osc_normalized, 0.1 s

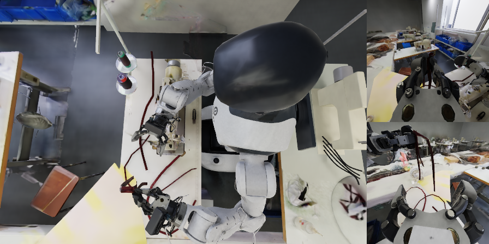R 401 154 486, 42 91 0, 91 -42 0, 120. L 406 298 569, 90 -42 10, -42 -91 0, 3. Camera 250 168 1202, 0 -18 -98, -100 -2 0

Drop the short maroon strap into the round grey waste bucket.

[0.025, 0.059, -0.016, 0.002, -0.003, 0.057, -1.00, 0.000, 0.000, 0.000, 0.000, 0.000, 0.000, 1.00]
